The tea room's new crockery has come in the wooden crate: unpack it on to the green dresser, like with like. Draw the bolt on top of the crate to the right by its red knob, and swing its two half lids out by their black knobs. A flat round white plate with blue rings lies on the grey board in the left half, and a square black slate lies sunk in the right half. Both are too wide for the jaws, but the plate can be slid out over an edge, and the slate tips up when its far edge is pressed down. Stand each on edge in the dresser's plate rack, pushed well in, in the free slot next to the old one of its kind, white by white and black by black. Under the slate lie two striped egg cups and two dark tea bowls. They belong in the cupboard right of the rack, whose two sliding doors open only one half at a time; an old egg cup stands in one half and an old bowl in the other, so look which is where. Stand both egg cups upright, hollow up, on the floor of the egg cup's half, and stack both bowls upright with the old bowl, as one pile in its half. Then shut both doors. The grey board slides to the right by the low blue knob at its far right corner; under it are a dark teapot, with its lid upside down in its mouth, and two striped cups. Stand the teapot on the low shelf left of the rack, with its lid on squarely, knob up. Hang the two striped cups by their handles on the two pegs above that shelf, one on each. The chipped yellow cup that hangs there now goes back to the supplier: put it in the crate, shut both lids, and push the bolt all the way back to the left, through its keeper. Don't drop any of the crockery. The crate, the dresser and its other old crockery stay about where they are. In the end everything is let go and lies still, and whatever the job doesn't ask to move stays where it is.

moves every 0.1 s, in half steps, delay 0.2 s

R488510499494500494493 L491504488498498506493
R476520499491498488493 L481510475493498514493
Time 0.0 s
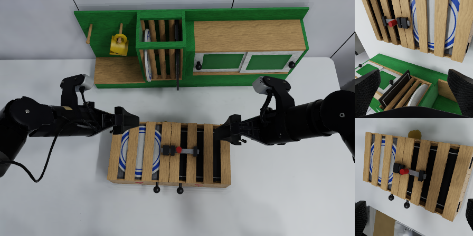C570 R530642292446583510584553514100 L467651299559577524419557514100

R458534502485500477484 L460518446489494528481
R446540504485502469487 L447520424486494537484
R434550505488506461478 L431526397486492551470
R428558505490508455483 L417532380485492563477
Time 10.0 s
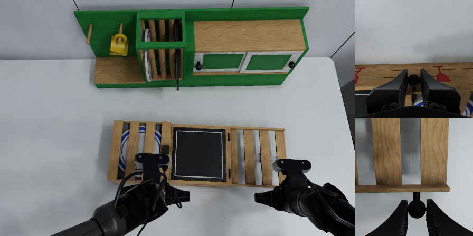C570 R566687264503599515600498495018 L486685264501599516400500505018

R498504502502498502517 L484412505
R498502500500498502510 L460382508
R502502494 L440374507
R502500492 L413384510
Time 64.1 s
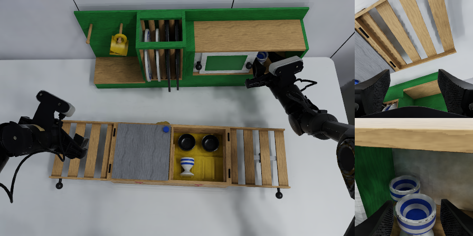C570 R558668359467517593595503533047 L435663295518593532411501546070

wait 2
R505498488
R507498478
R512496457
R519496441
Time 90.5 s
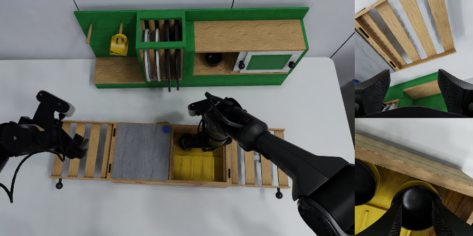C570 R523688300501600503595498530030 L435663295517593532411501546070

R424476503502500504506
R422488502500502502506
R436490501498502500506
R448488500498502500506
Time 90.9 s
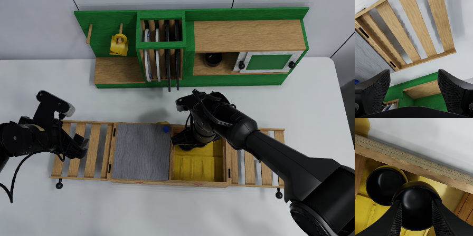C570 R512685301500600504595499531030 L435663295517593532411501546070

R470486499498502500506
R486486499500502500506
R494486500500500500506
R494486500500500502506
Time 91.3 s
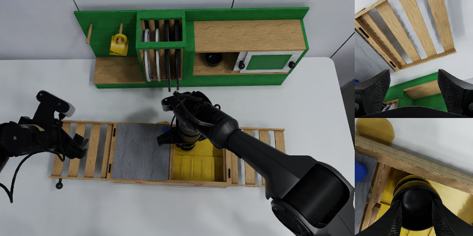C570 R506685301500600503595499530030 L435663295517593532411501546070

R494486500500500502506
R494486500500500502506
R496486500500500500506
R496488500500500500506
R498492500500500500506
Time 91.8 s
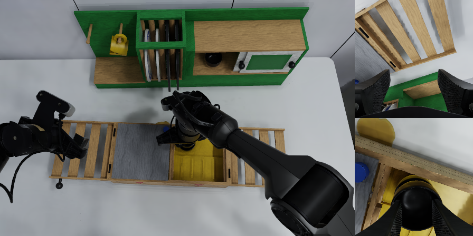C570 R506685301500600503595499530030 L435663295517593532411501546070

R500496500500500502506
R500498500500500502506
R500498500500500500506
R502498502500500500506
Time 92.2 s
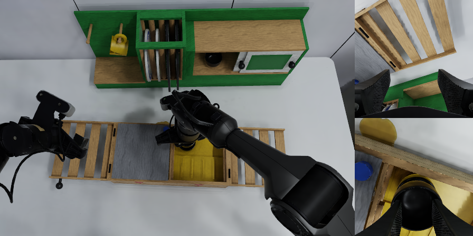C570 R505684301500600503595499530030 L435663295517593532411501546070

R502498502500500500506
R504506498500500500506
R506514496498500498506
R506520496498500498506
R506524496498500498506
R504522496498500498506
R504518498500500498506
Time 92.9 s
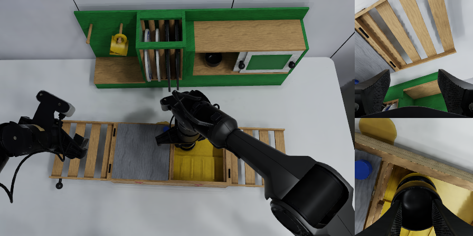C570 R506685300501600502595499530030 L435663295517593532411501546070

R504516498498500498506
R504516498498500498506
R504516498498500498489
R504516498498500498489
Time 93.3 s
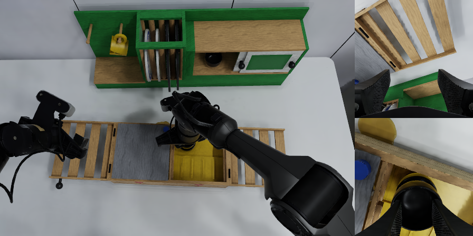C570 R506685300500600503595499530030 L435663295517593532411501546070

R504514498498500498492
R502510498
R502506498
R500500500
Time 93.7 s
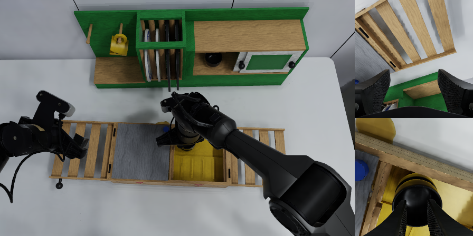C570 R506687300501600502595498530020 L435663295517593532411501546070

R500500500
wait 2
R498486500
R498472502
R498462500507498518506
R498452498514496539506
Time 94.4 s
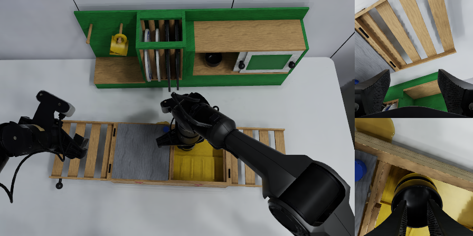C570 R506687300501600501595498530020 L435663295517593532411501546070

R498458492531496557512
R502468494545498568510
R502472492561500561515
R504472496574504551511
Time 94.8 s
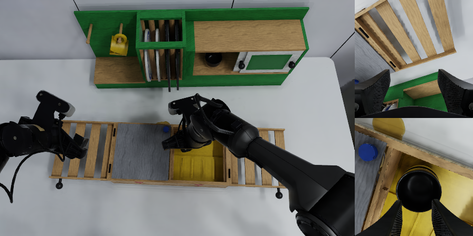C570 R507682297477597512593518533033 L435663295517593532411501546070

R506468498585504532515
R506464494591500516510
R510472496590500496512
R510478500587500484508
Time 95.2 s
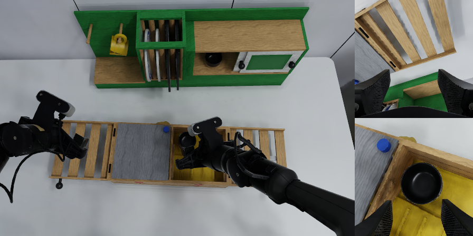C570 R509680293457577547588523541053 L435663295517593532411501546070

R502492510561500487505
R499512514535500490500
R497512512514500497500
R496506506
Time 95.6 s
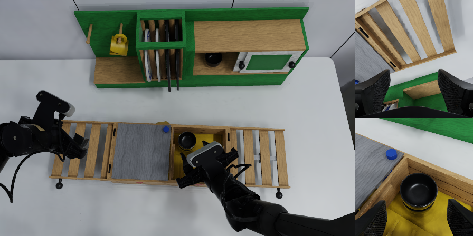C570 R509679293462558572589501547061 L435663295517593532411501546070

R496498502
R496496502
R498496502
R498496502
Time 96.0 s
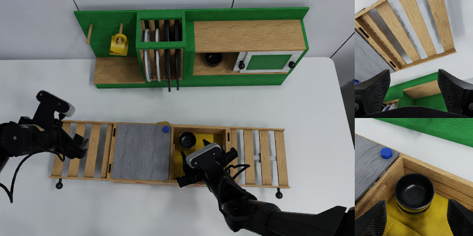C570 R510681294462557573589499546061 L435663295517593532411501546070

R498496500
hold
hold
hold
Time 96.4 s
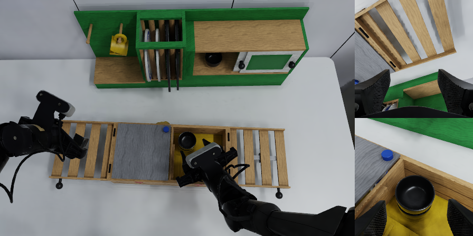C570 R509680294462556574589499546061 L435663295517593532411501546070

hold
R496508504
R492516510
R487530519
R481536531
R476536537
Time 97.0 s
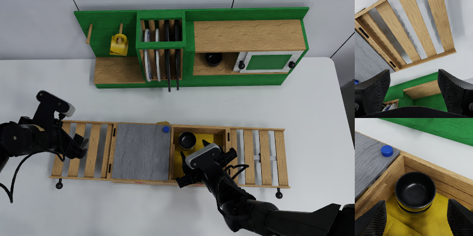C570 R509684294462557573588498547061 L435663295517593532411501546070

R476534541
R480526533
R485518525
R491506518
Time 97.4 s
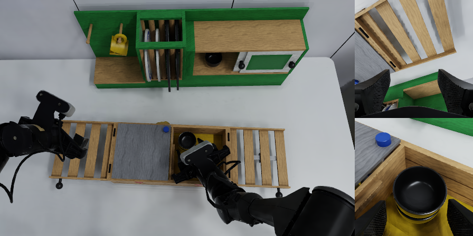C570 R506691298462558572588498548061 L435663295517593532411501546070

R493500514
R496498510500500502484
R496496510500500502484
R498496510500500502492
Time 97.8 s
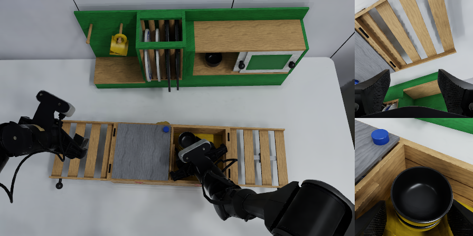C570 R505692299462557573588499547054 L435663295517593532411501546070

R498498508
R498498508
R498498504
R498498502500502500506
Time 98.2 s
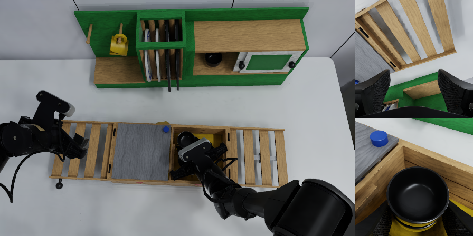C570 R505692300461557573588499548050 L435663295517593532411501546070

hold
R500490498
R504484494
R509468484
R513454477
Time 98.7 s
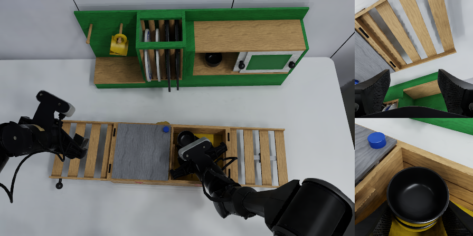C570 R505692300462557573589500547050 L435663295517593532411501546070

R517444469
R520442465
R521428475
R523414485500502496500
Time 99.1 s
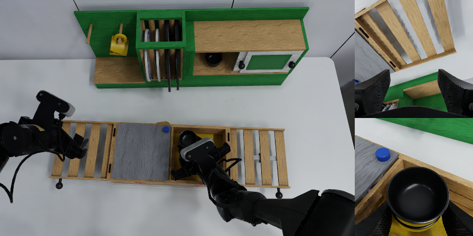C570 R507683298462556573589501546050 L435663295517593532411501546070

R535424526502514496500
R547440564502526496500
R552456596504534496500
R559462613504538498500
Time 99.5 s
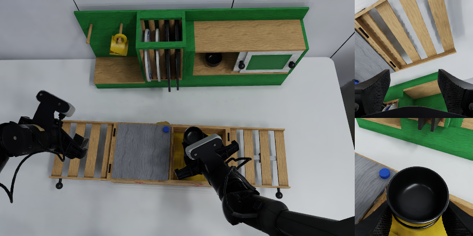C570 R511672300467557575591499541050 L435663295517593532411501546070

R559468615504538500500
R559478613502536500500
R553484609502530500500
R547486606502526500500
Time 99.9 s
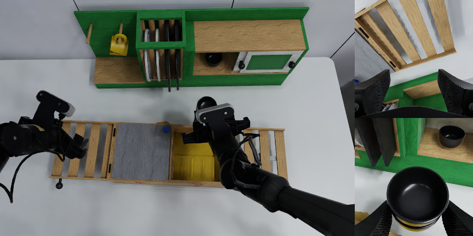C570 R520665320484554583598499519050 L435663295517593532411501546070

R532492594502518500500
R518496583502510500500
R505500558
R500502540502500498500
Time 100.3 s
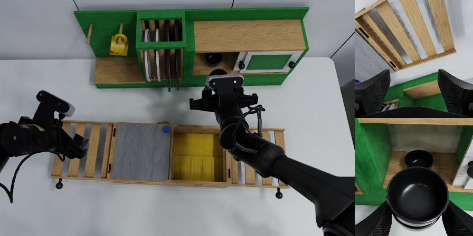C570 R526664337495552585600500506050 L435663295517593532411501546070

R497502520
R498502508
hold
hold
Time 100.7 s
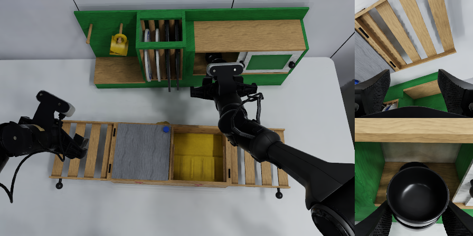C570 R527665342495552585600500505050 L435663295517593532411501546070

R498496500
R498496500
R498496500
R498496500
hold
R498498508
R497498516
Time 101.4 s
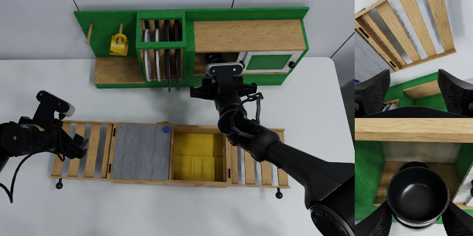C570 R526665342495552585600500506050 L435663295517593532411501546070

R499500530
R500504538
R500506544
R500506546
